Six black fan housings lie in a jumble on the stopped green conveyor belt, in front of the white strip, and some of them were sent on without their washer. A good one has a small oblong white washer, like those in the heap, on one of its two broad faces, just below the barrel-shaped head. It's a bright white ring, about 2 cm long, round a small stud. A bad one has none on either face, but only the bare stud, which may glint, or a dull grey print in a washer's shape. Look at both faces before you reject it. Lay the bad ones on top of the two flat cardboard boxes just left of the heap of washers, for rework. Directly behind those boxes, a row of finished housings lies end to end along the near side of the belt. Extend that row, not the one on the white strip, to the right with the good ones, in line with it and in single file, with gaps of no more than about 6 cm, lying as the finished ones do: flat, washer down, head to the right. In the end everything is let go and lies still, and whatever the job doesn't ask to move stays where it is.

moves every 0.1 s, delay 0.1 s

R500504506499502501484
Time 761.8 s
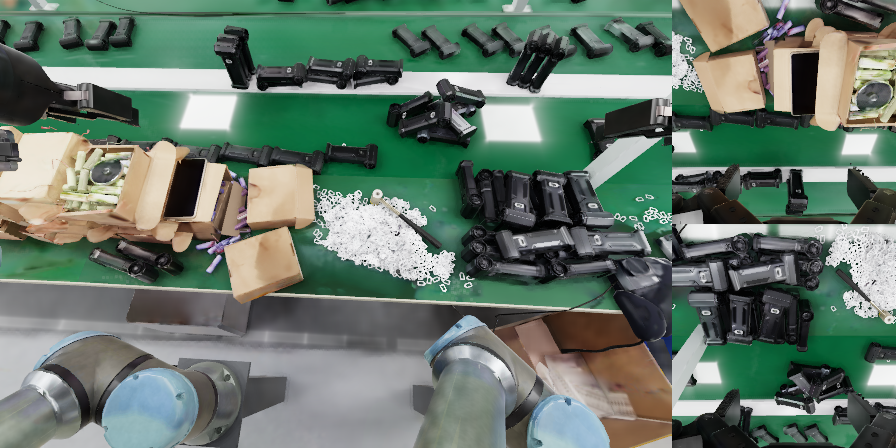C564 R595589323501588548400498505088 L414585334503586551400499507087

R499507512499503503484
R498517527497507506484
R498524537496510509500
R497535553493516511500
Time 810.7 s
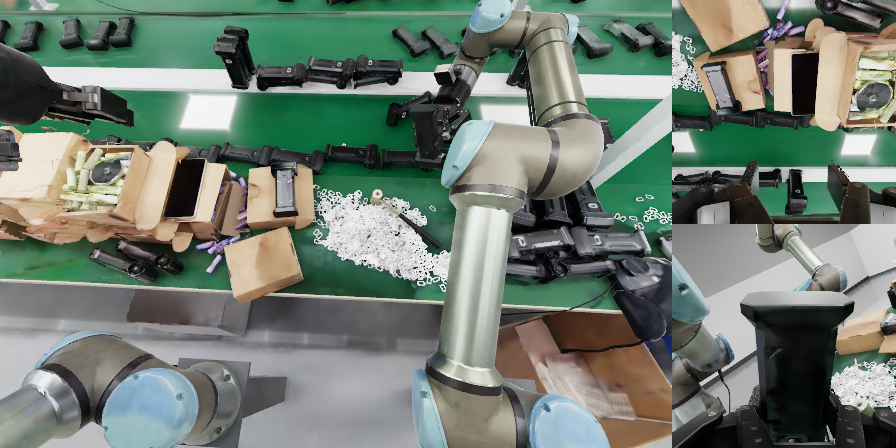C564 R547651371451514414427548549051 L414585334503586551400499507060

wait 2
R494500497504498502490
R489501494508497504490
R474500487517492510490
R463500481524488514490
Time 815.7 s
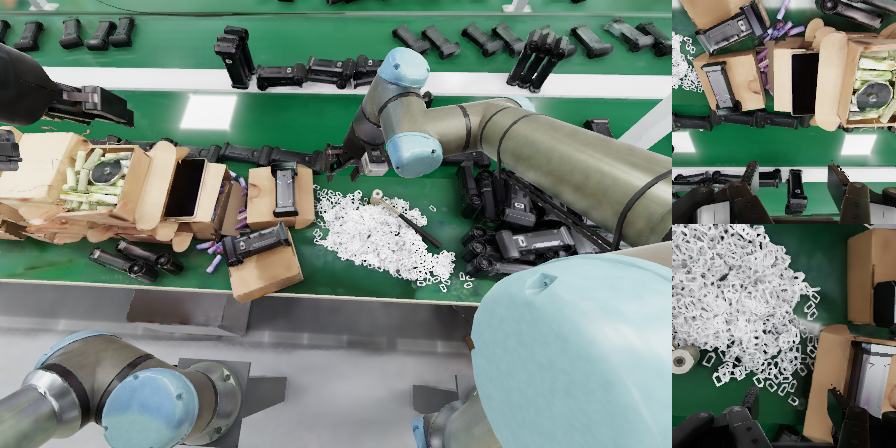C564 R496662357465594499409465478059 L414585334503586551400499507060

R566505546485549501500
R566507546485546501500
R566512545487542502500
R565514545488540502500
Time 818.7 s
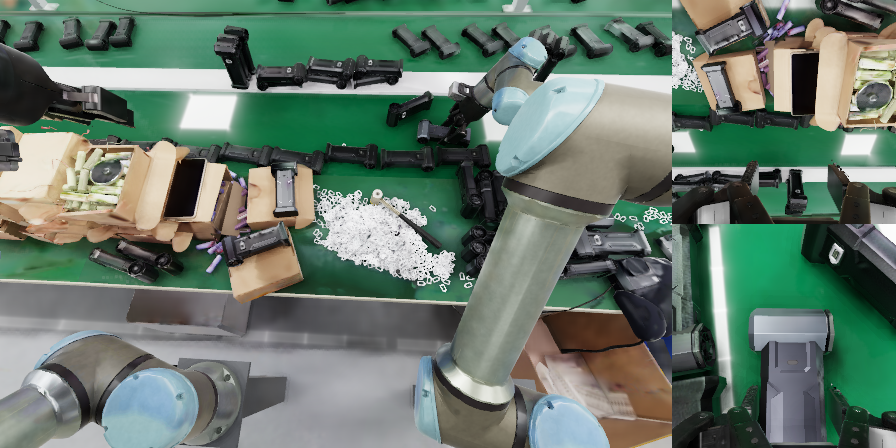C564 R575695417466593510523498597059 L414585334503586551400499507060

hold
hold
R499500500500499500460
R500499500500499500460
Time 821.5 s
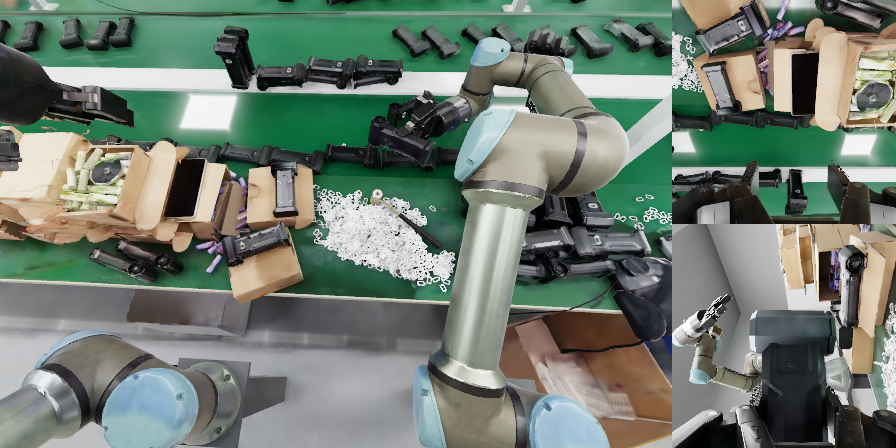C564 R529649373420486441493599486051 L414585334503586551400499507060

R500497500
R500497500
R500498500
hold
hold
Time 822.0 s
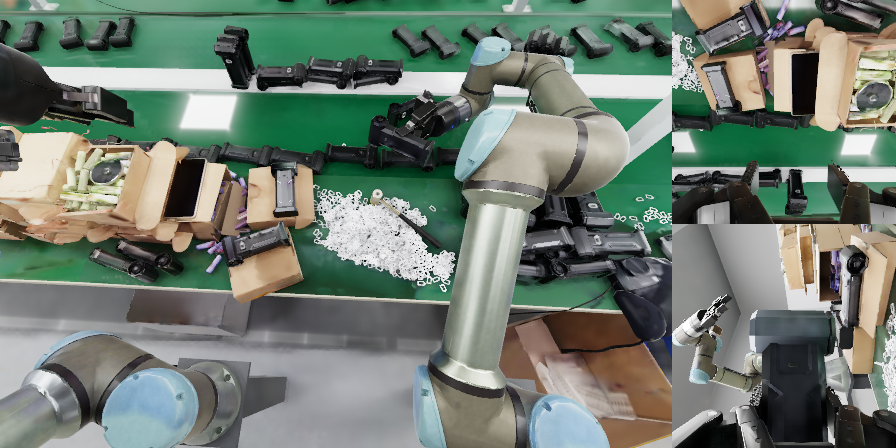C564 R529649373420486441493599486051 L414585334503586551400499507060

hold
R495500495504498499490
R490500491509495498490
R478499478520488496490
R469499470528484494490
R455499457540478492490
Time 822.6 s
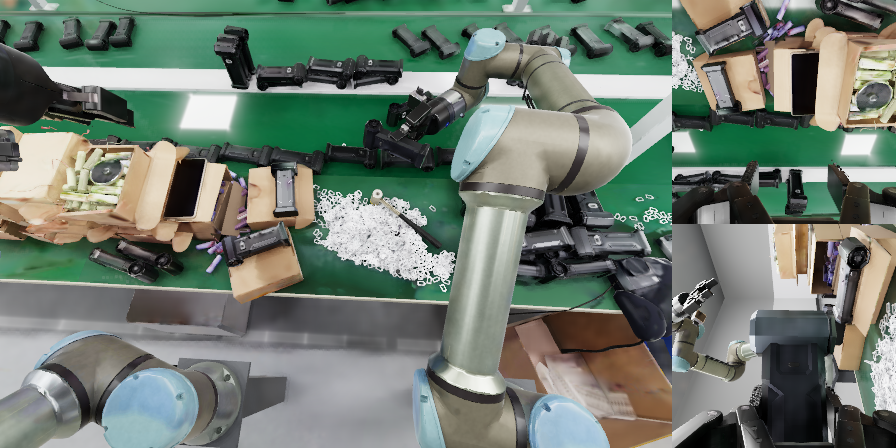C564 R524649368426499433497600502051 L414585334503586551400499507060

R449499452547475491490
R444499448553473492490
R444498448553474493490
R443498449554476496490
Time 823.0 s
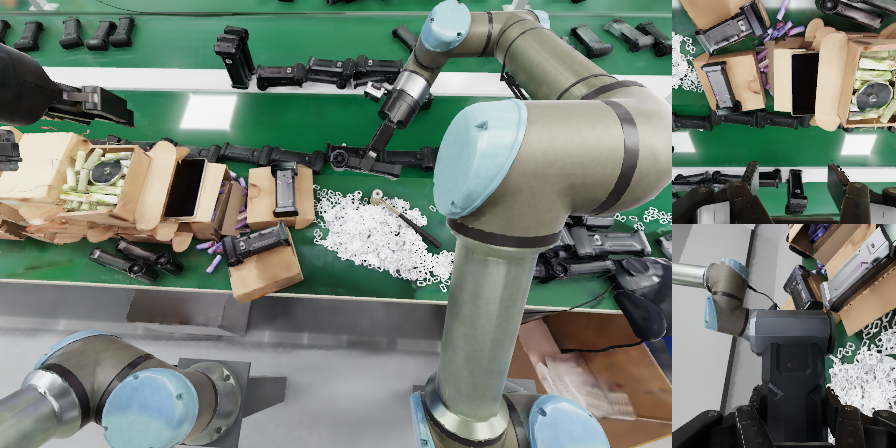C564 R506648351450548428497582557051 L414585334503586551400499507060

R442497449554477497490
R442497450551480500490
R442497450548482501490
R441497449538487503490
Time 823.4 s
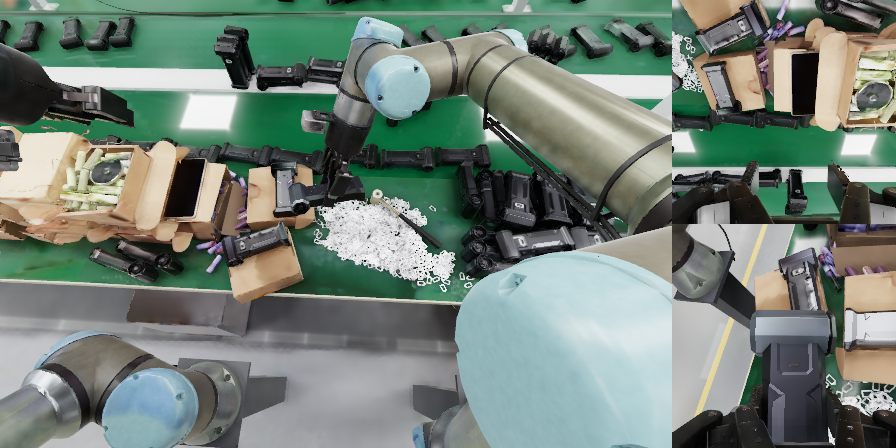C564 R485648333468588463477530593051 L414585334503586551400499507060

R440496447530490503490
R441498448516495503490
R444501449508498502490
R455513459
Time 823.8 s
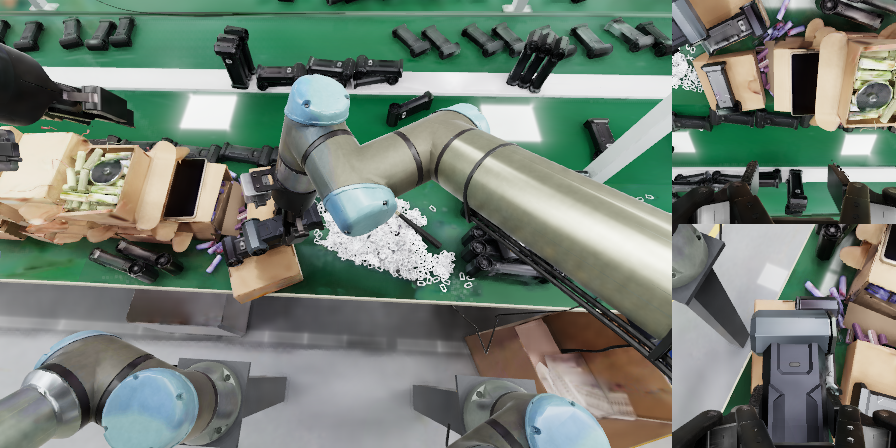C564 R464646315468594491466497594051 L414585334503586551400499507060

R464524467
R479541481
R488550489
R497556497
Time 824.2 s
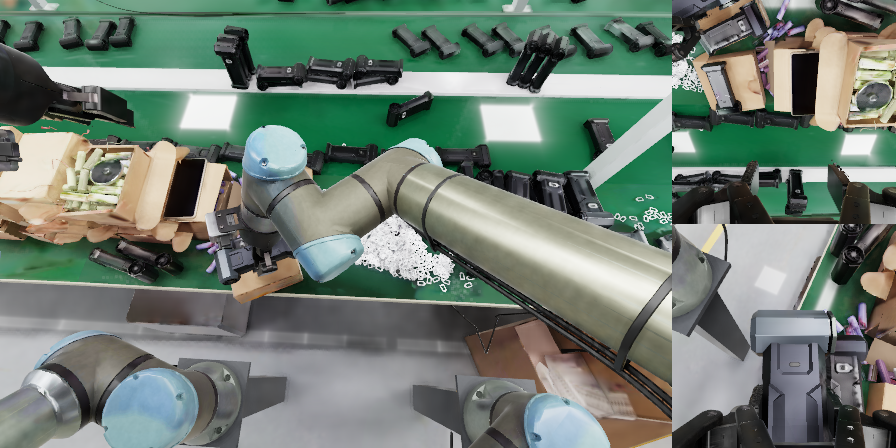C564 R451655304467594492466496594051 L414585334503586551400499507060

R499554498
R500543499
R501534499
R501520500
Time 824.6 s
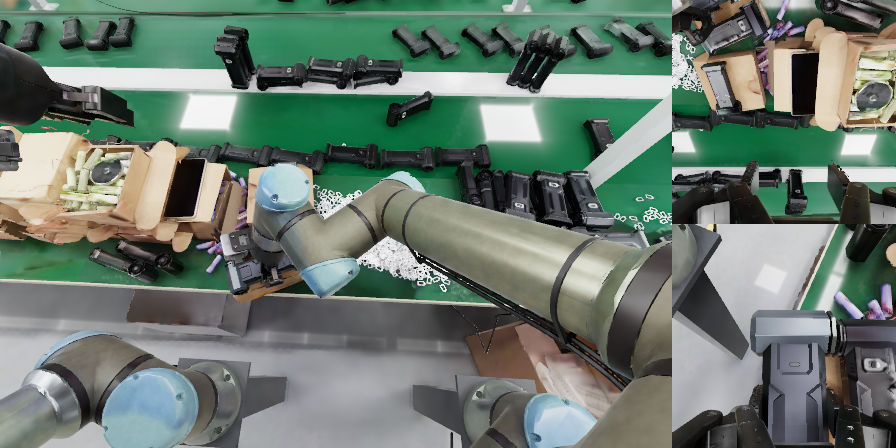C564 R451672303467594492466496594051 L414585334503586551400499507060

R501513500
R500505500
R501504500
R501503499
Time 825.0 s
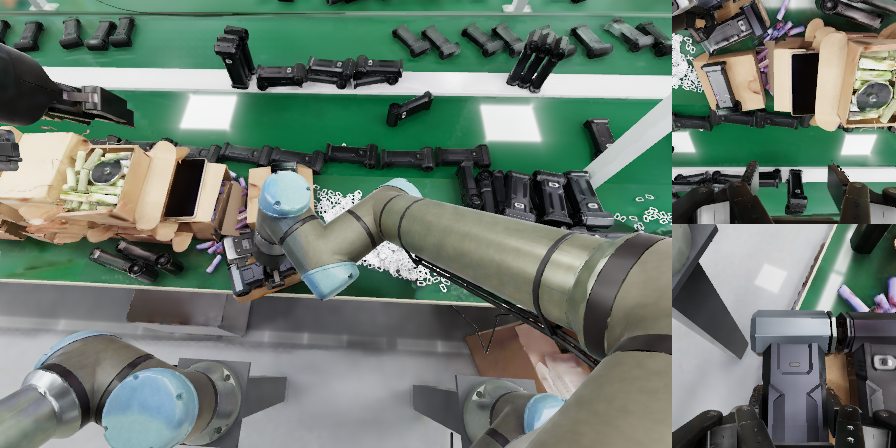C564 R451676303467594492466496594051 L414585334503586551400499507060

R501503500
R500502500
hold
hold
hold
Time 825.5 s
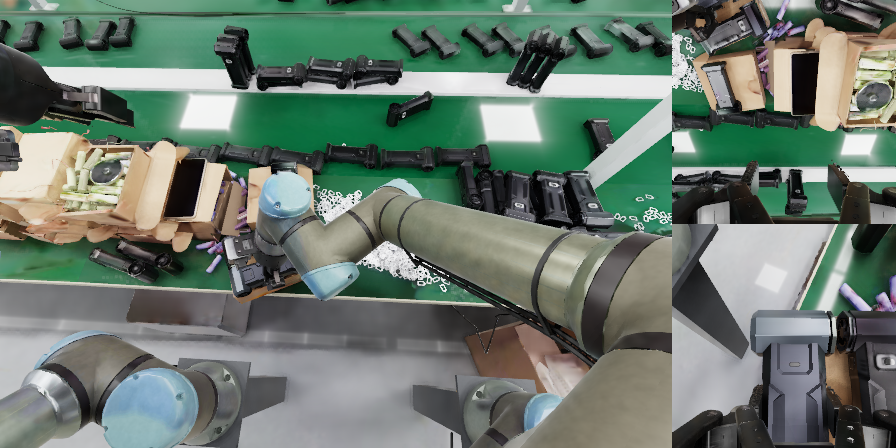C564 R451676303467594492466496594051 L414585334503586551400499507060

hold
R500500500500500500514
R500499500500500500509
R501496500500500500509
R502494500500500500507
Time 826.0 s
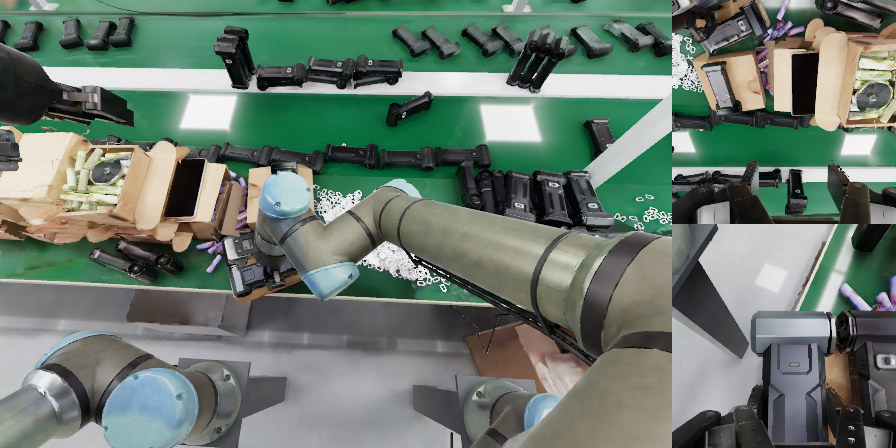C564 R451676303467594492466496594057 L414585334503586551400499507060

R507485505
R511478510501500499500
R521472523503499498500
R527472532504499496500
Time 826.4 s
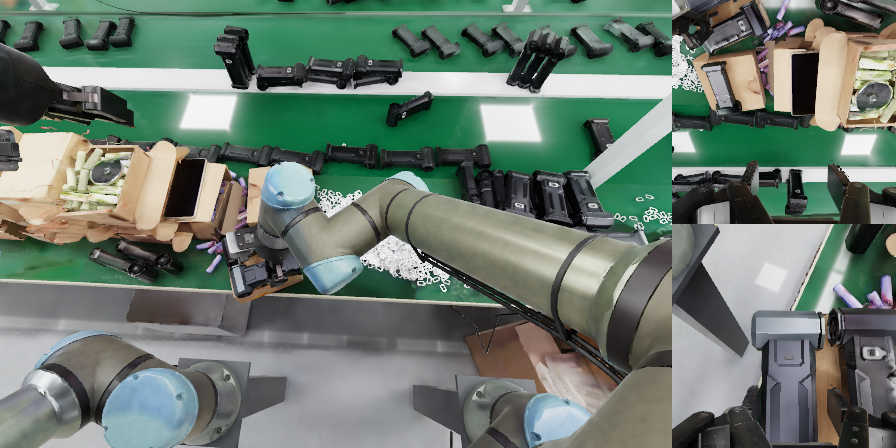C564 R454671306468594492466496594059 L414585334503586551400499507060

R537477548506499494500
R541482556506499492500
R546488564507499491500
R546490565506498491500
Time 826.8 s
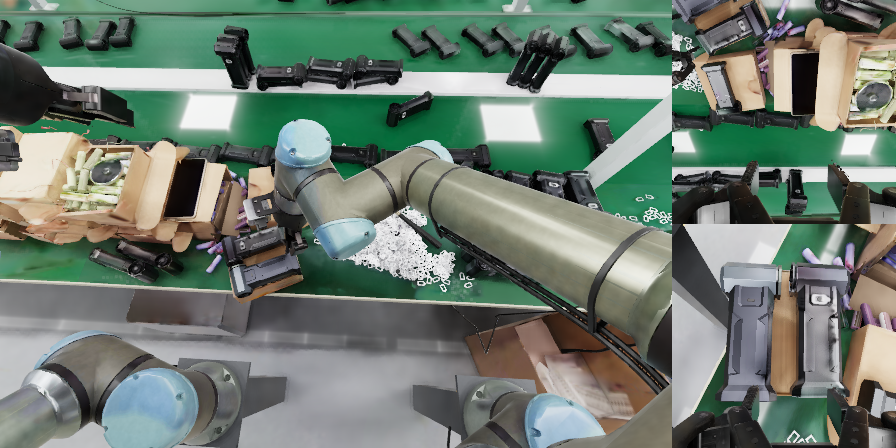C564 R467663323476597499464492593059 L414585334503586551400499507060

R547493565505498490500
R546493565504498490500
R547493565504498489500
R547493566504498490500
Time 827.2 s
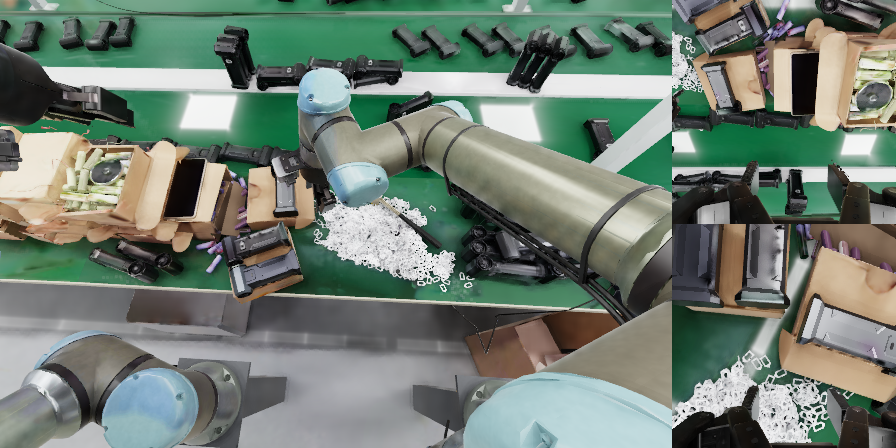C564 R483660346488599505461491592059 L414585334503586551400499507060

R547495565503498490500
R546498565502498490500
R546503564502498490500
R546507565502498491500
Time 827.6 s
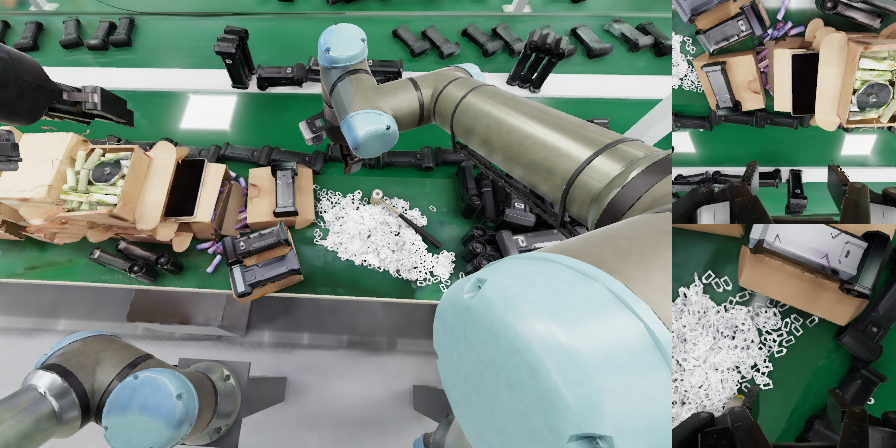C564 R500658370500600509458492590059 L414585334503586551400499507060

R546513564502498492500
R546516564501498493500
R546518563501498493500
R546517564501499493500
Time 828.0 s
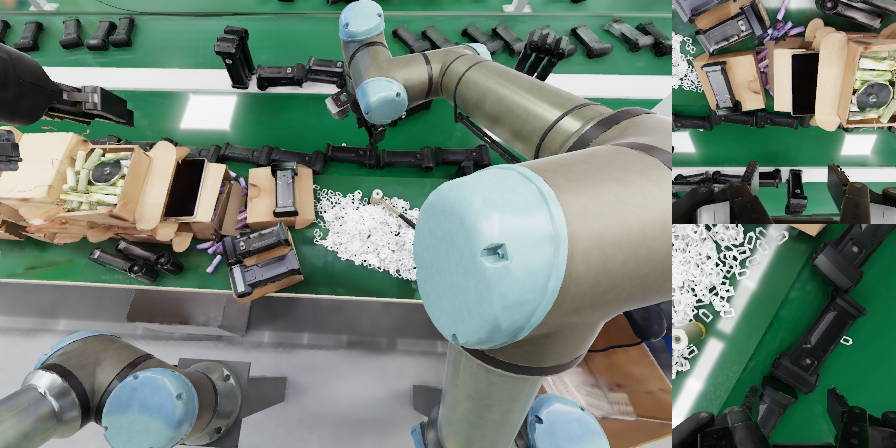C564 R516663393510599511455494589059 L414585334503586551400499507060

R545518564501499493500
R546518564501499493500
R545518563500498493500
R545518562500498492500
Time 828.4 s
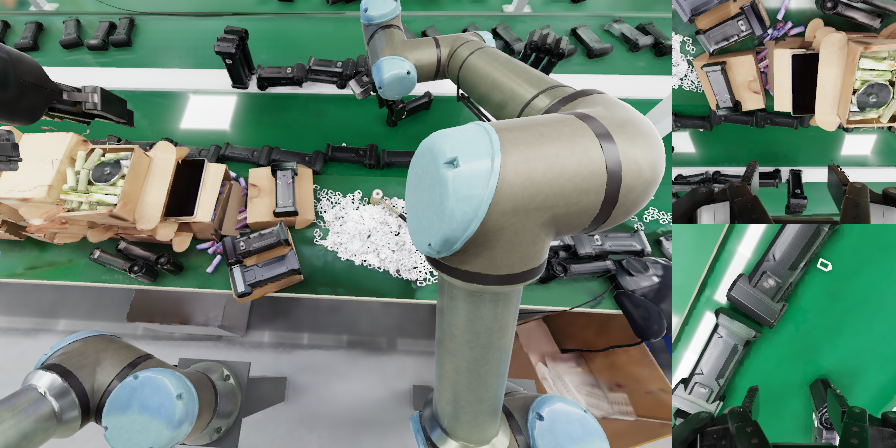C564 R532669417518597513453497588059 L414585334503586551400499507060

R539516554500499493500
R534514545500499494500
R523509530499499497500
R516507521499499498500
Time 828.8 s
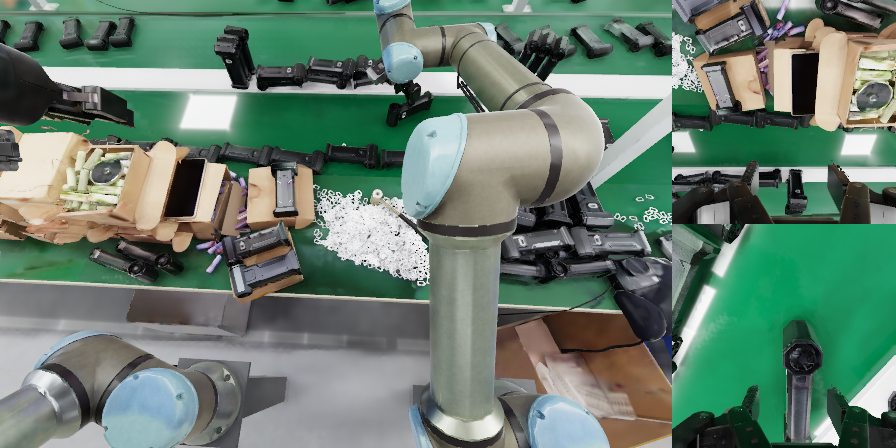C564 R546673436526596514452500588059 L414585334503586551400499507060

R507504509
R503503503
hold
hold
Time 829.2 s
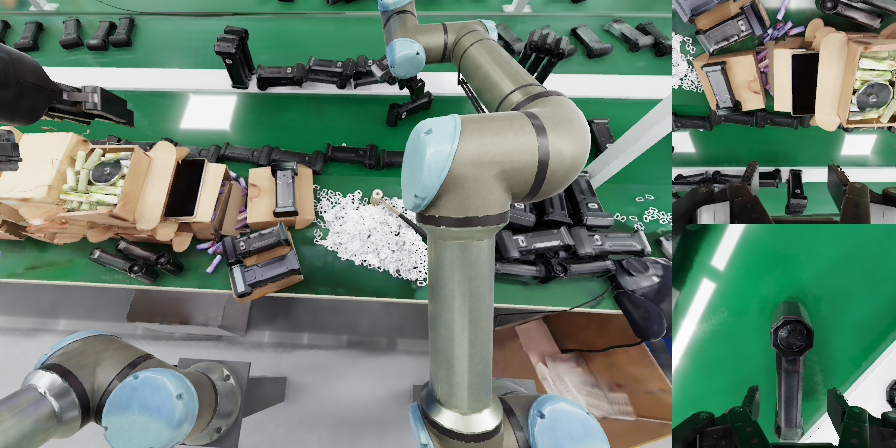C564 R549675440527595513451501587059 L414585334503586551400499507060

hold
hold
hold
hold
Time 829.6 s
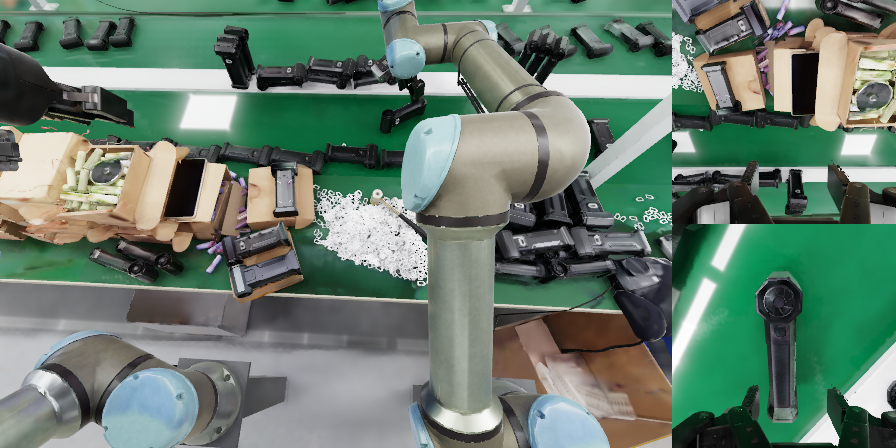C564 R549675439527595513451501587059 L414585334503586551400499507060

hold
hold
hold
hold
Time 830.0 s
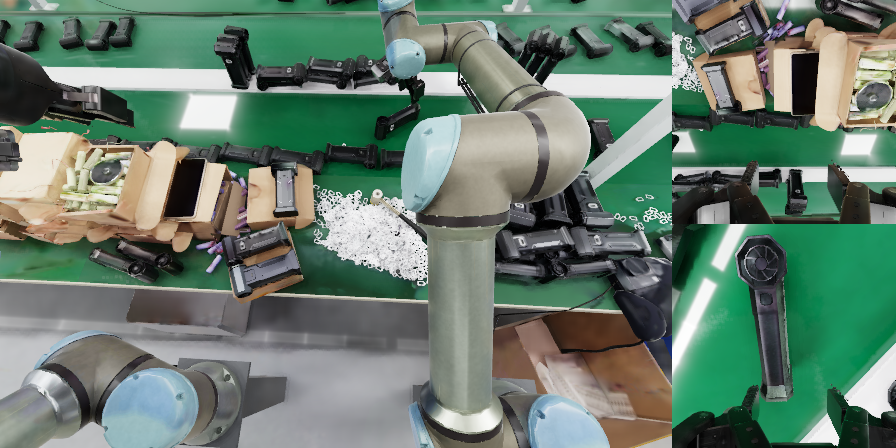C564 R549675439527595513451502587059 L414585334503586551400499507060

R496498495498499504492
R493497490495498508492
R486505482491496514492
R482513478489495518500
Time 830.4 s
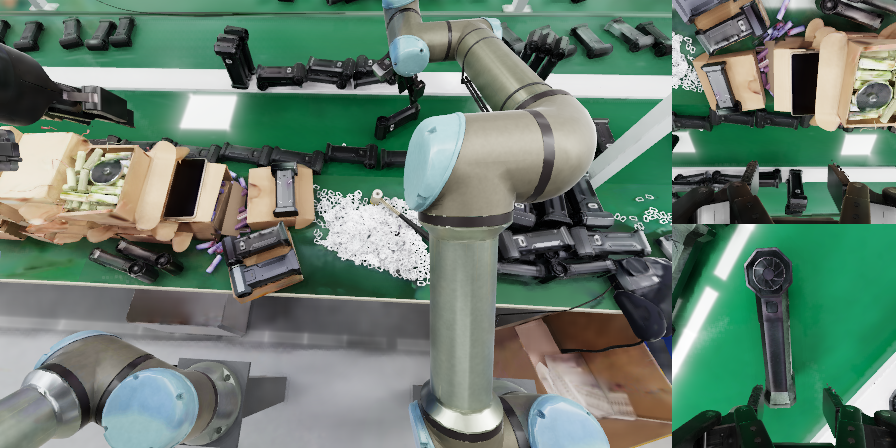C564 R547675437521597510450502586051 L414585334503586551400499507060

R481528478490496518500
R484537480491497517500
R490540488495498510500
R495538493497499505500
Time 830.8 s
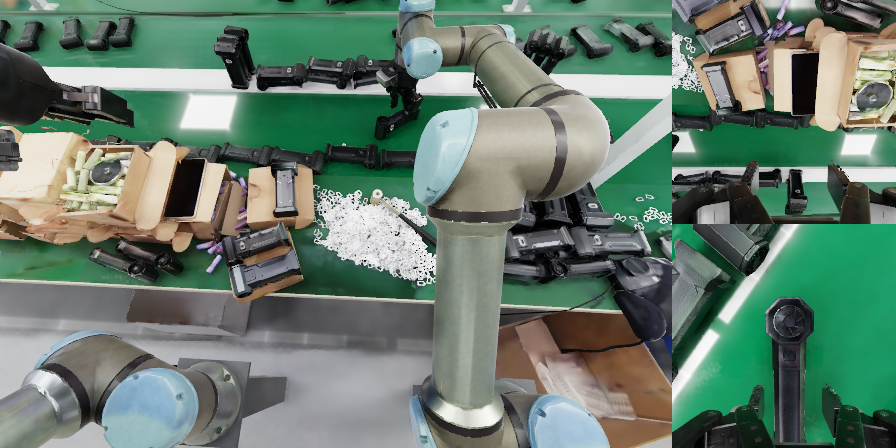C564 R541684430500600499445501584051 L414585334503586551400499507060

R498525498
R498516498
R498506499
R498504499
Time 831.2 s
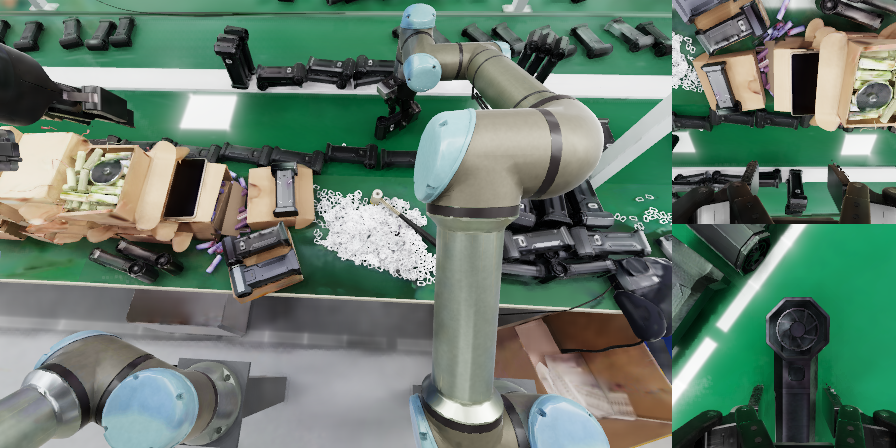C564 R541692429497600497445501584051 L414585334503586551400499507060

R499502500
R499502500
hold
hold
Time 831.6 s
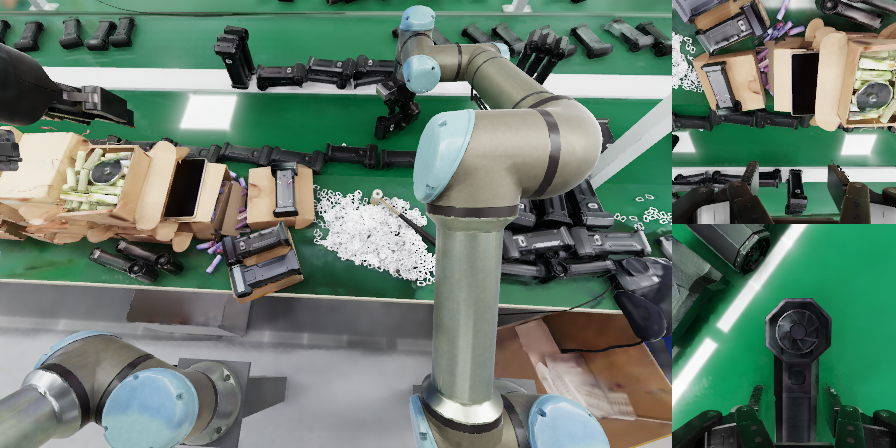C564 R540693429497600497445501583051 L414585334503586551400499507060

hold
R500500500500500500460 L506503502500501498506
R500499500500500500460 L512506504500501497506
R500499500500500500460 L527515510500503493505
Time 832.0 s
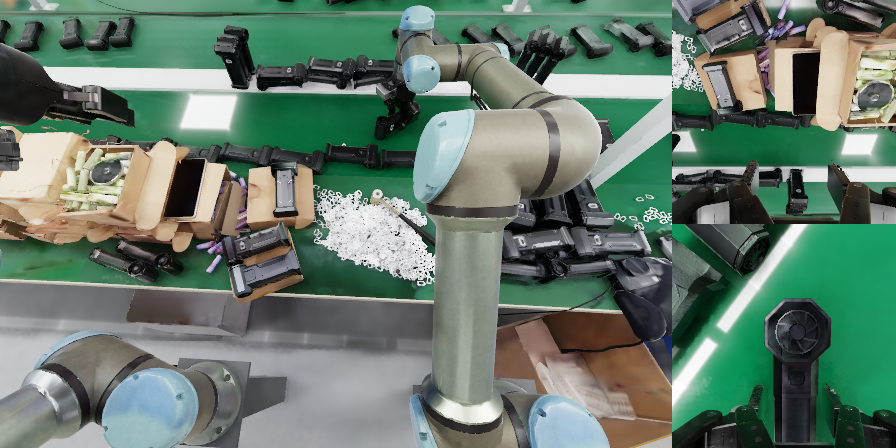C564 R540693429497600497445501583043 L415585334504586551400500507063

R500498500500500500464 L537520514499503490500
R500496500500500500469 L553529520499505485500
R500493500500499500469 L562532522498505483500
R499484492501495502469 L569537524498507482500
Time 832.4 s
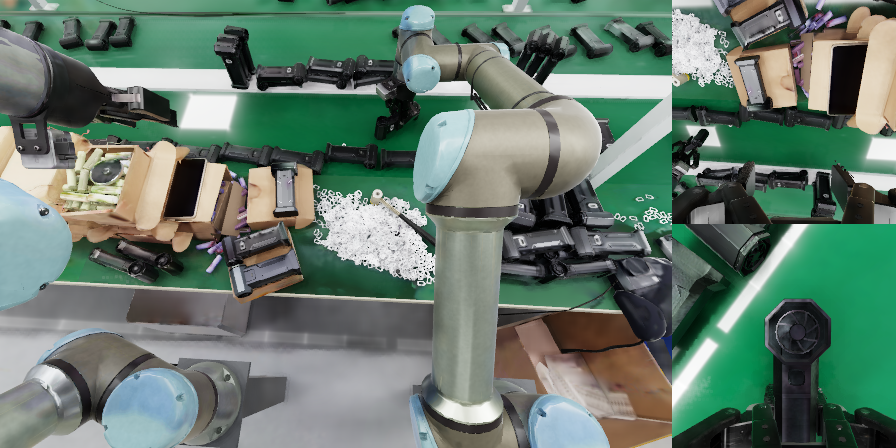C564 R540693428497600497445501583031 L429592340518584550402514512066

R499476486503490504490 L570537524497507482500
R498467469507479508490 L570538525497507482500
R498464459509472511490 L570537525496507482500
R496460442514462513490 L569537524496508483500
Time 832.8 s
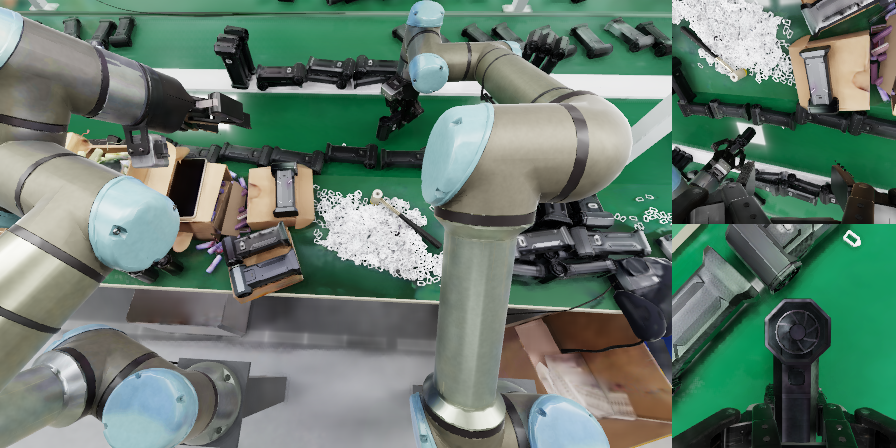C564 R540685421491600500432494573031 L454605349541579545409536519066

R495461437518458514490 L569537524496509483500
R495461430523453512490 L569537524495509483500
R495461430526453510490 L570537524495509483500
R495462430529455507490 L569537523494510484500
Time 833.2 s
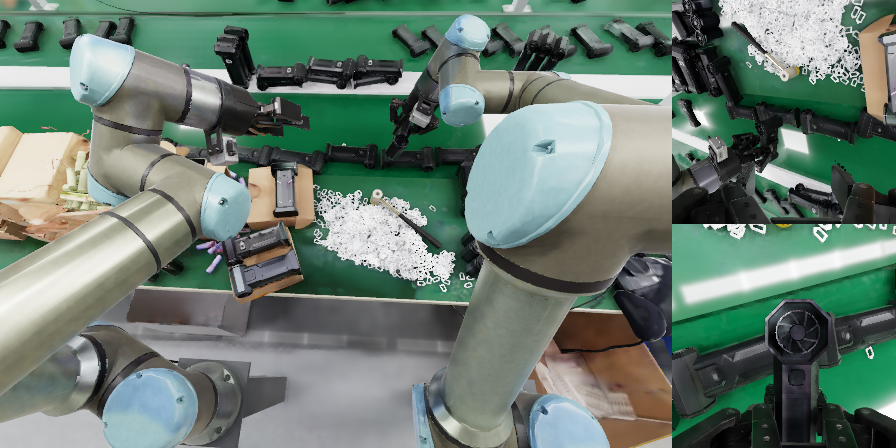C564 R537672398472595513408469524031 L479618358562570536421556526066

R496463431531456505490 L570536524495510484500
R496467441529463503490 L569535524494511485500
R497471449526468501490 L569535523494511485500
R498481466519480500490 L559531520494510488500
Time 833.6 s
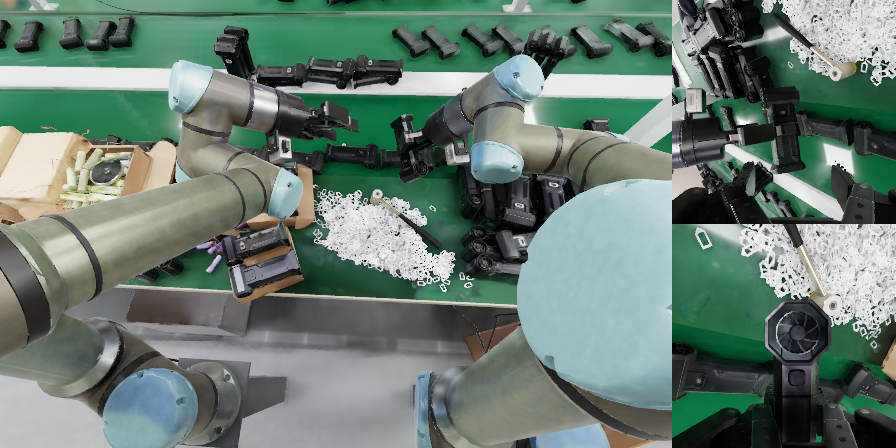C564 R536660375456586527413466464031 L504631367578558523438572530066

R499486475514486499490 L550528517495508490500
R500494490506494500490 L534518512497506493500
R500496495503497500490 L525513508498504495500
L511505503499502498500
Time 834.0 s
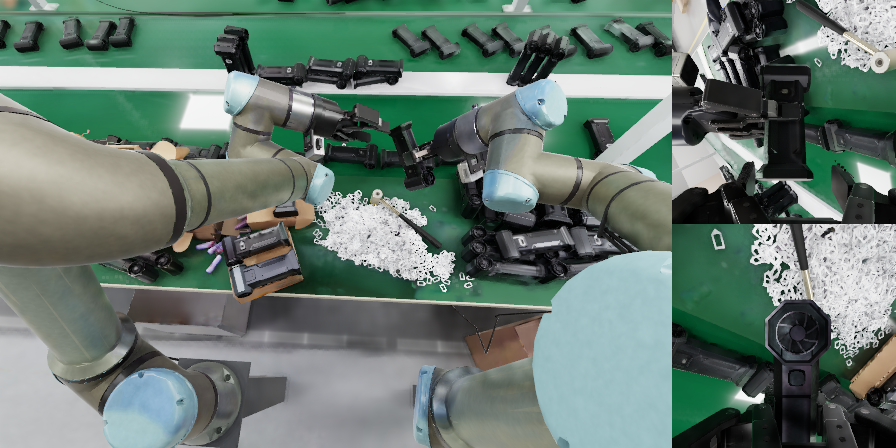C564 R535656367451581532421474445031 L520640372586549512450581532066

L505503501
hold
hold
hold
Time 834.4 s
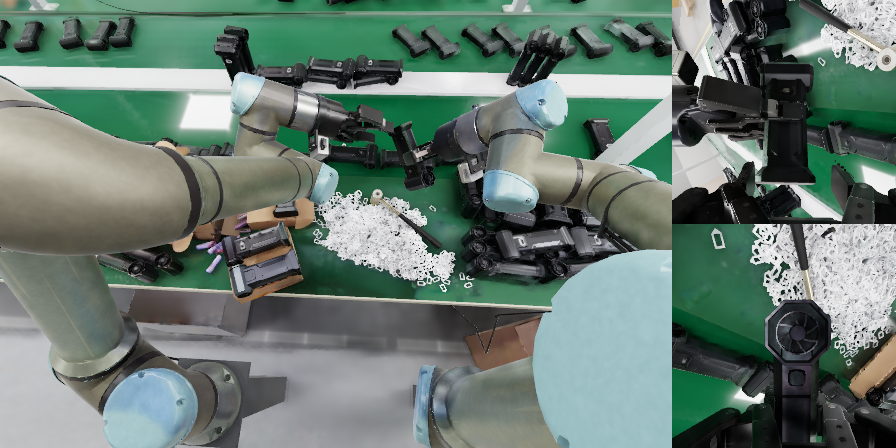C564 R535656367451581532421474445031 L522641373587548510451581531066

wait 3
L506502500
L511504500
L523511500500501500500
L530515501
L532517502
L528515502
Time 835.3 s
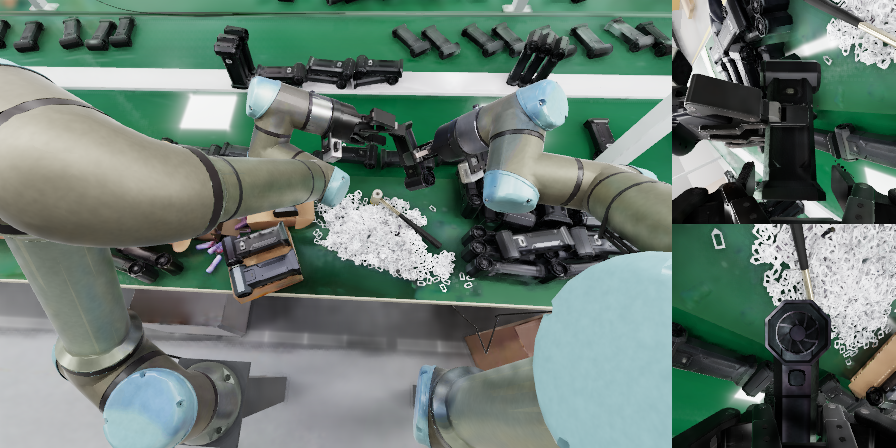C564 R535655366451581532421474445031 L530644373587548510451581532066

L518511502
L511507501
L503503501
L502502500
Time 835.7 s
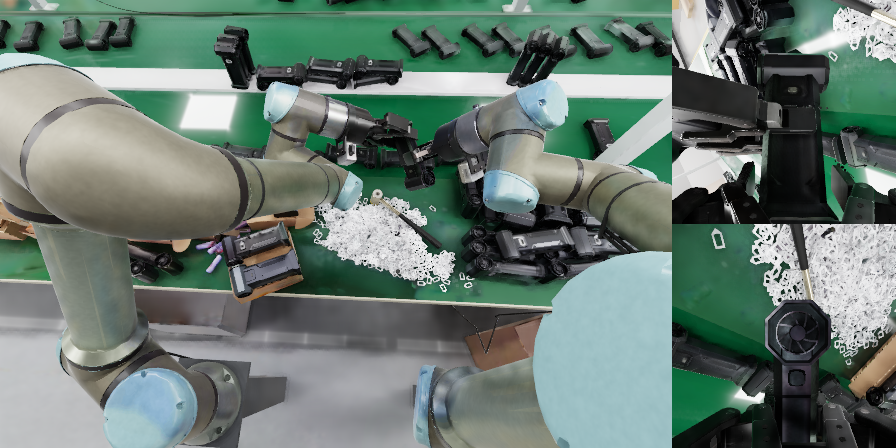C564 R535655366451581532421474445031 L537648374587548510451581532066

hold
hold
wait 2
L500500500500501501460
L500500500500501501460
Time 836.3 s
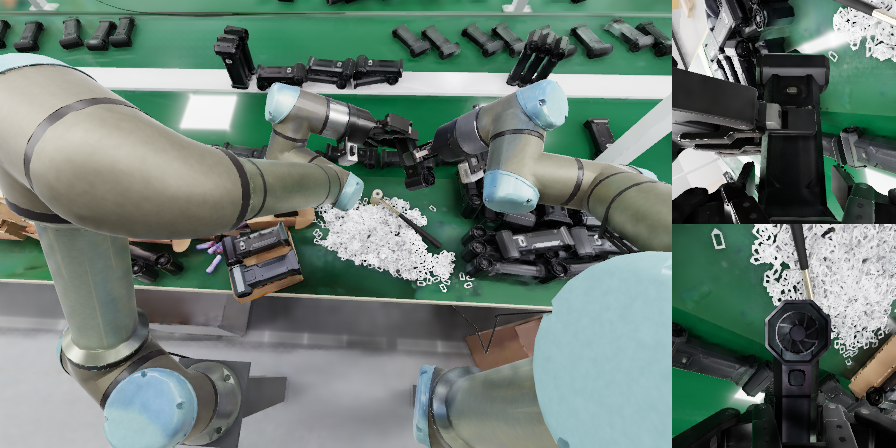C564 R535655366451581532421474445031 L537648374587548510451581532065

L500500500500501500460
L499499500500500500460
L499499500500500500460
L499500500500500500460
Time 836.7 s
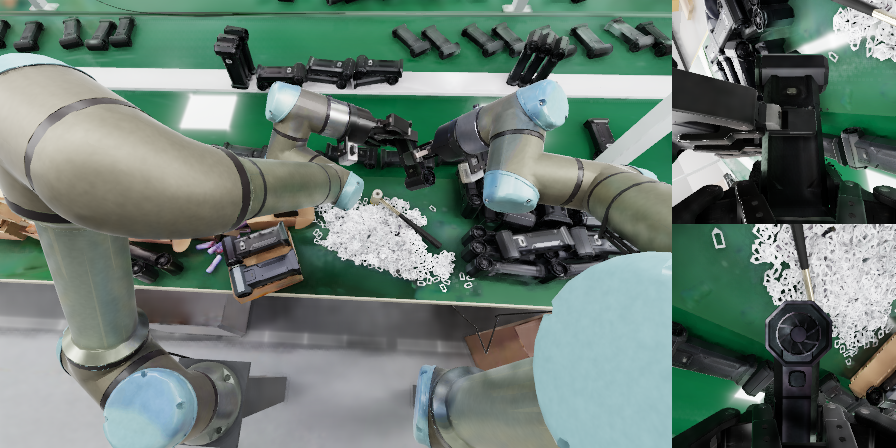C564 R535655367451581532421474445031 L537648374587549509451581532051

hold
hold
hold
hold
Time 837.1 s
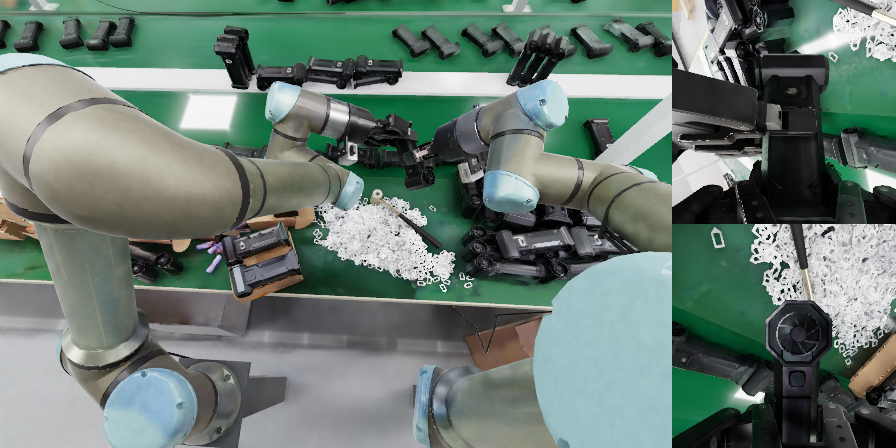C564 R535655367451581532421474445031 L537648374587549509451581532051

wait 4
R500501500499500500516
R501501500499500500516
R503497499499500500516
R505493498500500500511
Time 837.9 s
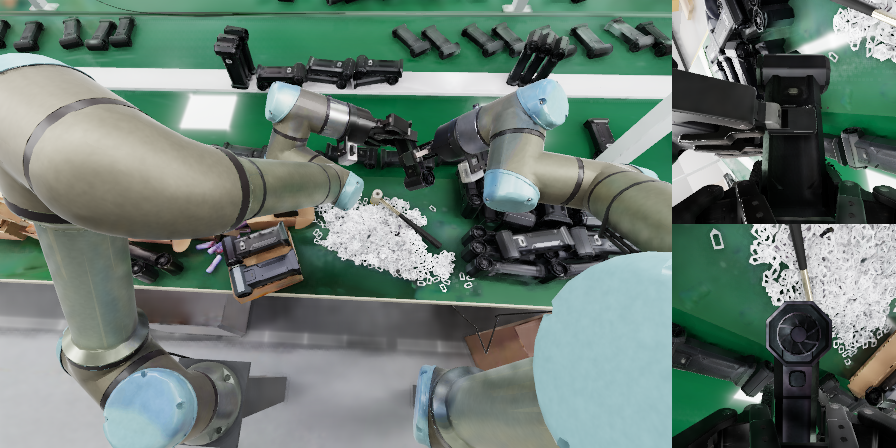C564 R535655366451581532421473445041 L537648374587548509451581532050

R511483494 L501503502498499501490
R516476491 L502505503496498501490
R529466487500501497500 L513509507487493503490
R538460486499502496500 L524510509479489504490
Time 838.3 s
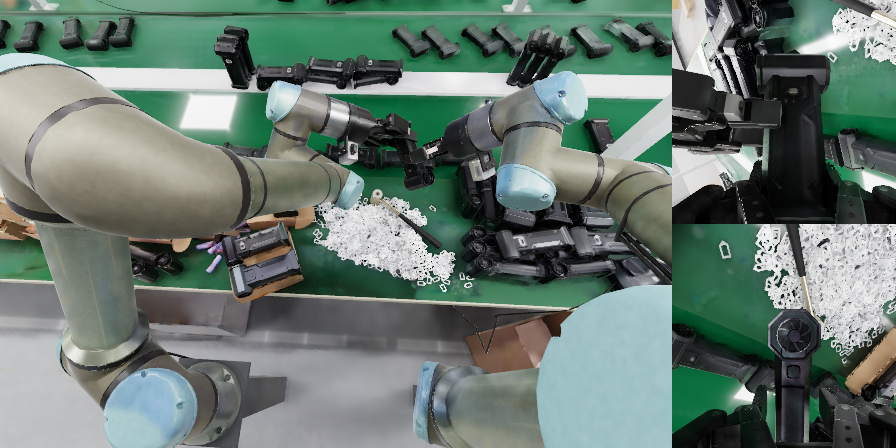C564 R540649364451581532421473445046 L537649374586550509450582528050

R550455484498502493500 L544512514466481507490
R556455484498502493500 L554512516459476509490
R562454483497502491500 L567511518453469512490
R565454483496503492500 L571510518452465514490
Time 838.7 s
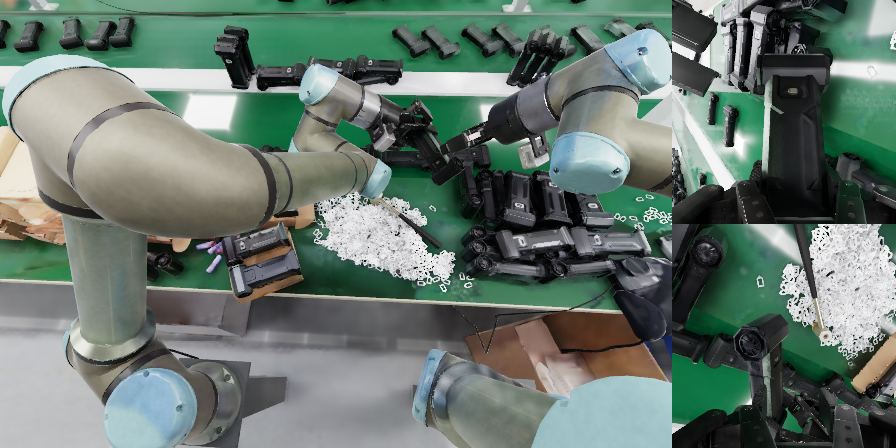C564 R557634358458586531417478448046 L552653380579561506441579480050

R566454482495503492500 L575511518455463515490
R566455482495503492500 L575512518458462516490
R564455482495502492500 L574515515465465515490
R564455483494501493500 L574517514470467514490
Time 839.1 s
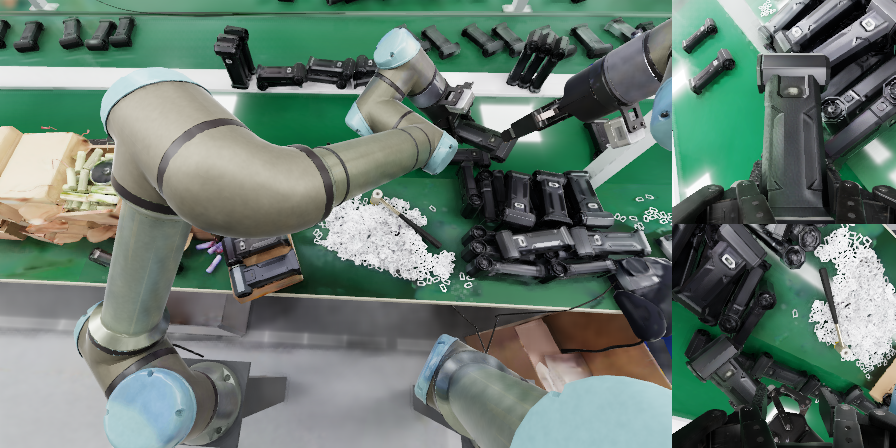C564 R578620352467590527414483452046 L575656386567575502451546426050

R556461485495501495500 L573523511478473512490
R548467487495501496500 L573526510482476511490
R532479491497501497500 L563534506487482508490
R523485494497500498500 L554538505490486507490
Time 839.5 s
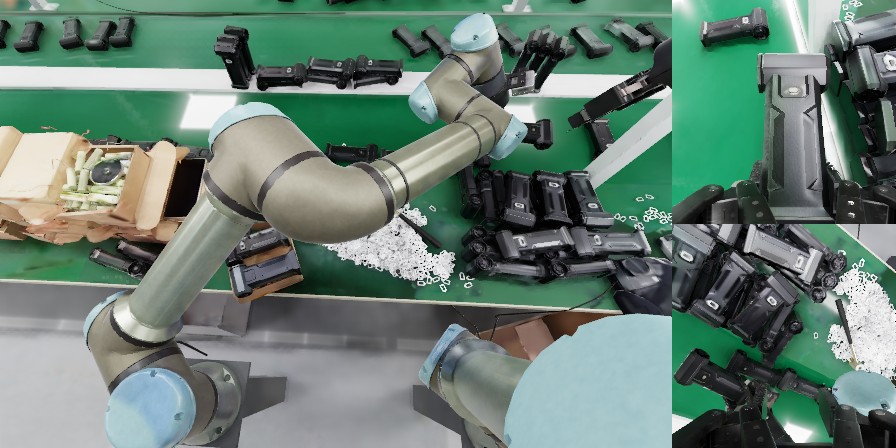C564 R600604346475594522412487454046 L605665391553585498482509402050

R510494497 L536546503494491504490
R505497499 L526548502496494503490
L511551499498497502490
L506546499
